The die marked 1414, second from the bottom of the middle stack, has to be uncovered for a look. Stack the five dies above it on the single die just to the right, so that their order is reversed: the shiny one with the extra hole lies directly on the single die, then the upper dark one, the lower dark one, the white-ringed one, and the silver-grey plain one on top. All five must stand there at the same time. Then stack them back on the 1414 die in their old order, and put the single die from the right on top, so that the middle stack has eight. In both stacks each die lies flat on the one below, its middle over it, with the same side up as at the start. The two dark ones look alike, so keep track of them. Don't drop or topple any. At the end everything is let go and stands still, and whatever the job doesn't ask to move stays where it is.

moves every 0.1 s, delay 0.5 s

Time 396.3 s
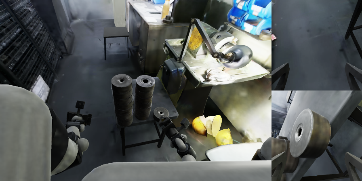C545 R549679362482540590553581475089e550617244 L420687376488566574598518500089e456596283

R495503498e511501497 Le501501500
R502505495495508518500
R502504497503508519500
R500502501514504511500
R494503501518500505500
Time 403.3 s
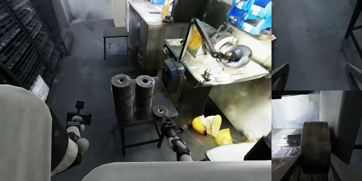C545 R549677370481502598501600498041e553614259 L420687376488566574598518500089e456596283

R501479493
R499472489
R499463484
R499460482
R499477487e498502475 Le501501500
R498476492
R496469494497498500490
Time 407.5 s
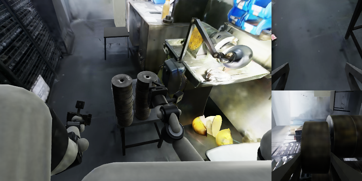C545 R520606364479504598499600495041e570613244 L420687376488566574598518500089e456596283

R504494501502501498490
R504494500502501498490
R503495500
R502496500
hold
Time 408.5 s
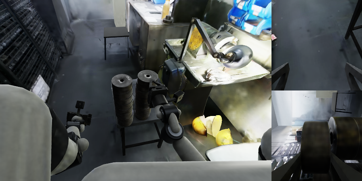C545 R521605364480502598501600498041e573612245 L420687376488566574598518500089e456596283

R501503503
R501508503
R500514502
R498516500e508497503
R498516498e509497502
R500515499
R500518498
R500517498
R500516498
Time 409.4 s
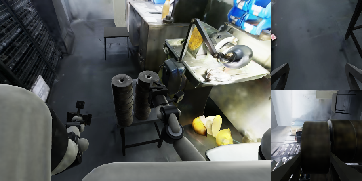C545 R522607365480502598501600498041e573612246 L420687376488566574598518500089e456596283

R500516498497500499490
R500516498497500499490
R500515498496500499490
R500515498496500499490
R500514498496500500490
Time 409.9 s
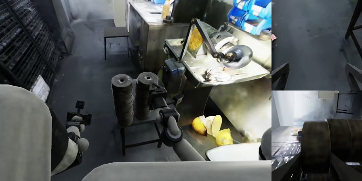C545 R521608365480499598500600501041e575611246 L420687376488566574598518500089e456596283

R500514498496500500490
R500513498497500499490e504499501
R500513498497500499490e504499501
R499512498497500499540
R499511497497500500540
R499510497497500500540
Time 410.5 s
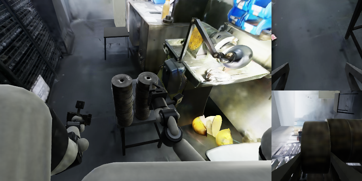C545 R521608365480499598500600501041e575611246 L420687376488566574598518500089e456596283

R500509497497500500520
R500507498497500500507
R500506499
R500503499
R500503499
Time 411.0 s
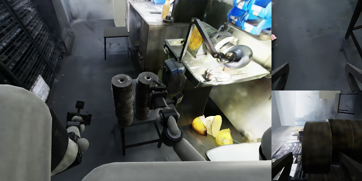C545 R521608365480498598500600502076e575611246 L420687376488566574598518500089e456596283

R501499492
R502497486
R502498483
R501500490
R499500491505500500500e510496496
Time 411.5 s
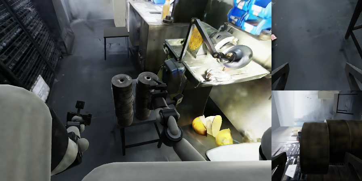C545 R522609365481499598500600501088e576611246 L420687376488566574598518500089e456596283

R498499491509500501500e509497495
R498499491510499501500
R499501492508499501500
R499503491508500501500
R499502491508500501500
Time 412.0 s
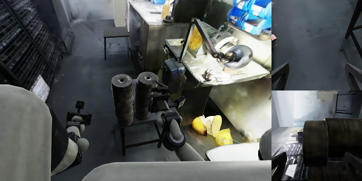C545 R523608361481499598499600501088e577610243 L420687376488566574598518500089e456596283

R498502493506500500500
R499501497507504478500
R499500499509508456500
R499500500509510448500
R500497501510511448500
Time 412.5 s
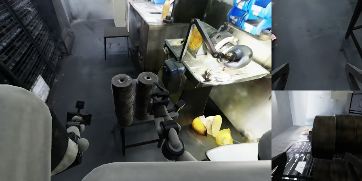C545 R522606356482483597496599517088e579610240 L420687376488566574598518500089e456596283

R500500501510511447500e499501506
R499501501509510447500e475514478
R503504501508512449500
R498501497508512452500
R499501498504508472500e479508484
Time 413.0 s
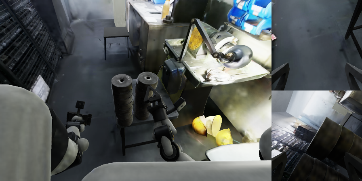C545 R522607355482479596552581527088e581609243 L420687376488566574598518500089e456596283

R504499500501504493500e487504491
hold
hold
hold
hold
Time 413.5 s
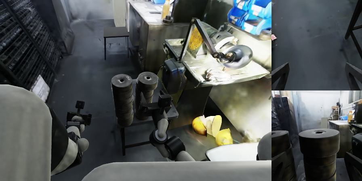C545 R521608355479480596598503521088e574612238 L420687376488566574598518500089e456596283

hold
hold
hold
hold
R498500509500500500481
R496499518500500500481
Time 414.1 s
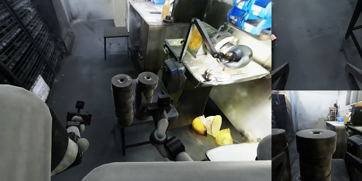C545 R521608355481480596598500520088e571613236 L420687376488566574598518500089e456596283

R496498520500499500490e476507507
R497497518e472507502
R498501512
R497503508
R497504507e479503499
R496502508e473504497
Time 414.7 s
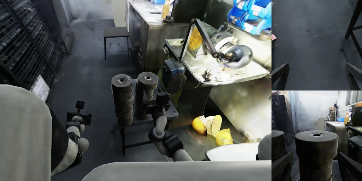C545 R520607358480479596598500520068e569613238 L420687376488566574598518500089e456596283

R499502509
R497503510
R496505513e481501507
R496504515e477501508
R496503513
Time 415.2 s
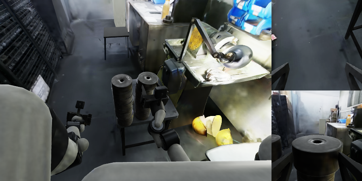C545 R519606364480478595598499521068e559615239 L420687376488566574598518500089e456596283

R497502511
R498505507
R498504505
R500504495
R500504495e509501498 Le501501500
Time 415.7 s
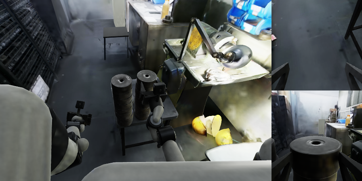C545 R518605369480478596598500520070e550616240 L420687376488566574598518500089e456596283

R500504490
R504503477500501499520
R504500469500500500520
R503507468499500500512
R502507477
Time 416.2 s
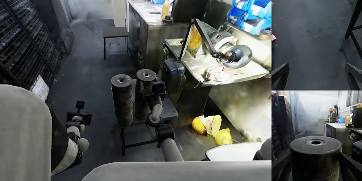C545 R518606370481478596598500520070e549616241 L420687376488566574598518500089e456596283

R502503482
R502501484
R501501485
R500503488
R501502490
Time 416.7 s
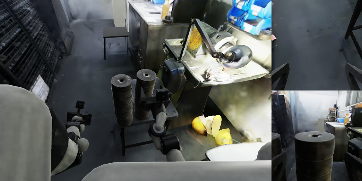C545 R520607360481479596598500520088e553616232 L420687376488566574598518500089e456596283

R501501491
R501501491
R501502491
R501502492
R500501495e496499493
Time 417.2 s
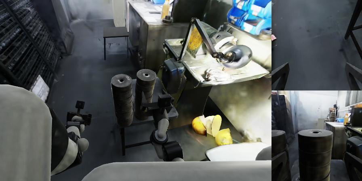C545 R521607354481479596598500520088e555615226 L420687376488566574598518500089e456596283

R500501497e496500496
R499501498
hold
hold
hold
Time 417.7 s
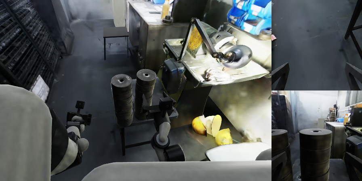C545 R522607350481479596598499520088e556614223 L420687376488566574598518500089e456596283

hold
hold
hold
hold
hold
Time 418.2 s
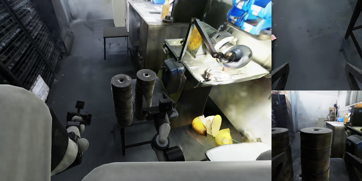C545 R522608350481480596598499520088e555614222 L420687376488566574598518500089e456596283

hold
hold
hold
hold
hold
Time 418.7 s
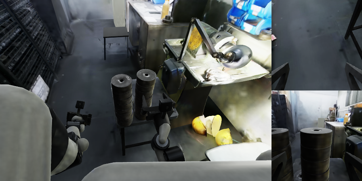C545 R522607350481479596598499520088e555614222 L420687376488566574598518500089e456596283

hold
hold
hold
hold
hold
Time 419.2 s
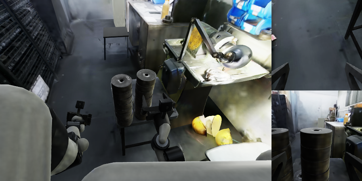C545 R522607350481479596598499520088e555614222 L420687376488566574598518500089e456596283

done
